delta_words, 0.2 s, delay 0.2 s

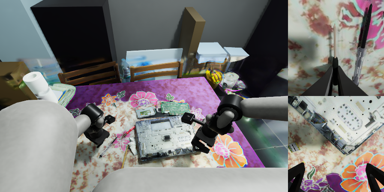R 236 566 283, -8 99 7, 59 0 81, 89. L -215 665 324, 0 100 -1, 85 0 -53, 7. Base. Camera 695, 0 72 69, 100 0 0

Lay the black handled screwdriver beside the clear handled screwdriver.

R right 0 L right 6 down 15 near 3 tipright 1 open 15 B500500500
